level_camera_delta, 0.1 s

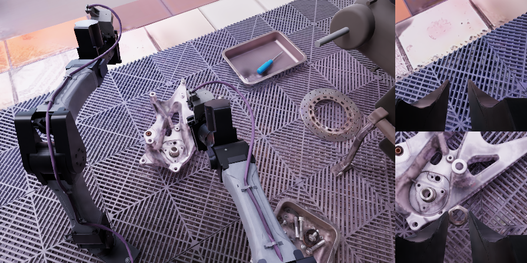R 4 644 355, -36 62 70, 90 3 44, 25. L -285 599 656, 0 38 92, 100 5 -1, 23. Camera 804, 0 87 49, 100 0 0

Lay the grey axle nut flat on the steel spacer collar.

R460497506500488501475 L480465487504498501500
